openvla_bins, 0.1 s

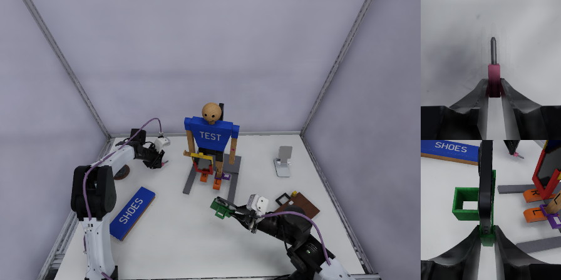R 78 239 651, -87 -26 41, 45 -75 48, 16. L -255 122 974, 45 24 86, 67 54 -51, 12. Camera 836, 0 -69 -72

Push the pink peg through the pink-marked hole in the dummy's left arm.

128 128 128 128 128 128 0 134 130 126 128 138 138 0
